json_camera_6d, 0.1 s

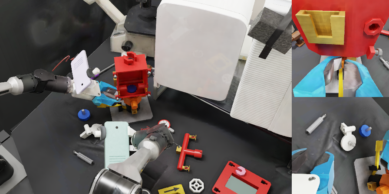R -115 176 1196, -57 17 81, -3 -98 18, 36. L -104 -1 1317, 84 16 51, 22 76 -61, 10. Camera 1119, 0 -63 -78
{"right": {"position": [-0.115, 0.176, 1.196], "rotation": [-0.823, -0.078, -0.563, -0.032, -0.983, 0.182], "gripper": 0.036}, "left": {"position": [-0.104, -0.001, 1.317], "rotation": [0.490, -0.628, -0.605, 0.223, 0.761, -0.609], "gripper": 0.010}}

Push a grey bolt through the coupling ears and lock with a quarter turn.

{"right": {"position": [-0.133, 0.195, 1.190], "rotation": [-0.754, -0.315, -0.576, 0.166, -0.941, 0.296], "gripper": 0.036}, "left": {"position": [-0.104, -0.001, 1.317], "rotation": [0.489, -0.628, -0.605, 0.222, 0.760, -0.611], "gripper": 0.000}}
